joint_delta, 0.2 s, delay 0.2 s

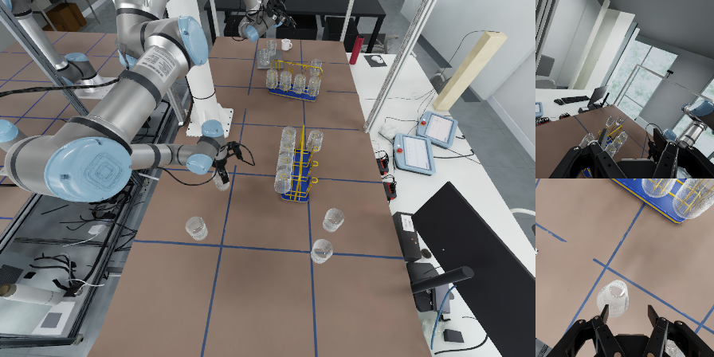R joints 18 -132 131 -44 105 47, 170 -516 134, -3 4 -100, 49 -87 -5, 80. L joints -42 -126 -118 -151 -103 -57, 439 -5 567, 36 -92 -16, -79 -39 48, 88. Camera 403 -1122 1004, -2 57 -82, 100 5 1

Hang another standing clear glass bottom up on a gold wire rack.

R494504493505496505460
